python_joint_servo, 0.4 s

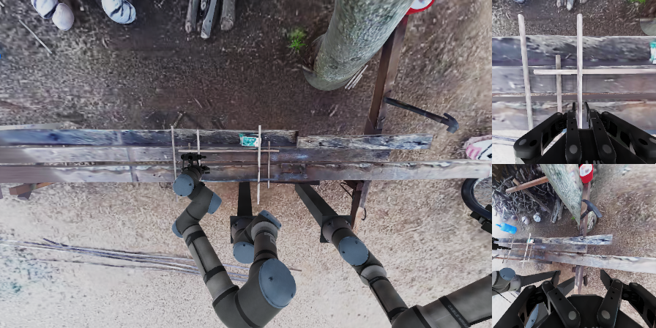R joints -138 -85 -87 -103 119 -53, 288 -575 400, 32 38 -87, 12 -93 -36, 87. L joints -40 -95 -131 -44 90 50, 368 478 41, 0 0 -100, 0 -100 0, 21. Camera 618 251 1147, -21 -1 -98, -1 -100 1
right.servo_j([-2.408, -1.488, -1.511, -1.795, 2.080, -0.928])
right.gripper.move(0.087)
left.servo_j([-0.703, -1.654, -2.282, -0.774, 1.573, 0.866])
left.gripper.move(0.021)

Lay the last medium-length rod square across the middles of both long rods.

right.gripper.move(0.088)
left.servo_j([-0.703, -1.617, -2.263, -0.831, 1.573, 0.866])
left.gripper.move(0.047)
